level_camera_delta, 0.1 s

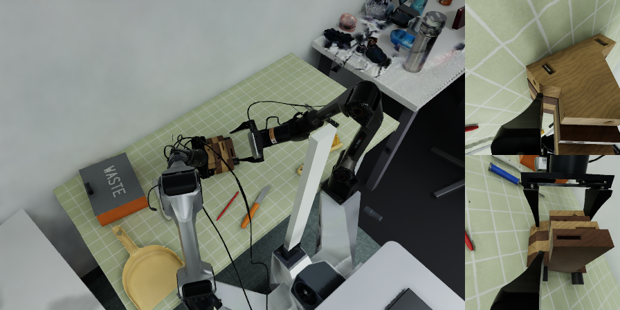R 17 1023 823, -85 51 11, -24 -57 78, 89. L -82 1071 813, 36 71 60, -26 -55 80, 87. Camera 1147, 0 79 61, 100 0 0

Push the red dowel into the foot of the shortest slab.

R505504500500501497501 L498493504503501502501
